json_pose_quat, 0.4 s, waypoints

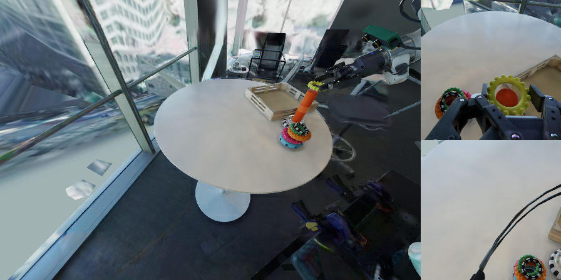R 557 -126 224, 54 61 -58, 75 -66 1, 66. Camera 279 510 466, 60 -34 -72, -47 -88 2
{"arm": {"position": [0.557, -0.126, 0.224], "rotation": [0.183, -0.810, -0.369, -0.418], "gripper": 0.066}}

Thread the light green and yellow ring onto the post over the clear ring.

{"arm": {"position": [0.564, -0.126, 0.220], "rotation": [0.195, -0.804, -0.377, -0.416], "gripper": 0.051}}
